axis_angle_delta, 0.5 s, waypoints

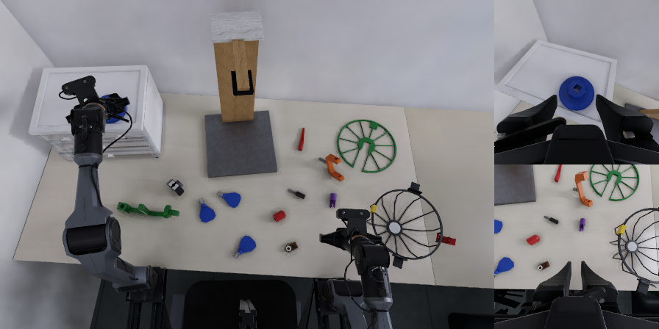R 162 -294 176, 40 -2 -92, 2 -100 3, 16. L 462 429 319, 62 31 -72, 44 -90 0, 68. Camera -6 -3 1088, 37 0 -93, 6 -100 2

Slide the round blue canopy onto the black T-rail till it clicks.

right position: 0.0 0.0 0.0; gripper: 1.5
left position: 1.7 0.5 -1.3; rotation: 0.15 -0.36 0.92 4.5; gripper: 6.8
